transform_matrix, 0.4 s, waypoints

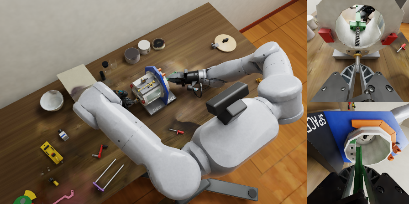R 429 -116 99, 55 84 -2, 0 2 100, 16. L 424 107 74, -2 -68 -74, -100 -3 5, 7. Camera -34 286 1134, 35 -23 -91, -56 -83 0
right matrix: -0.837 0.002 0.547 0.429 0.547 0.019 0.837 -0.116 -0.009 1.000 -0.017 0.099; gripper: 0.016
left matrix: 0.054 -0.998 -0.018 0.424 -0.737 -0.028 -0.675 0.107 0.673 0.050 -0.737 0.074; gripper: 0.007

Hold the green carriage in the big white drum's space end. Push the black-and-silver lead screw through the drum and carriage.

right matrix: -0.836 -0.009 0.548 0.429 0.548 0.011 0.836 -0.117 -0.013 1.000 -0.005 0.099; gripper: 0.000
left matrix: -0.285 -0.897 0.337 0.420 -0.740 -0.018 -0.673 0.102 0.610 -0.441 -0.659 0.080; gripper: 0.000
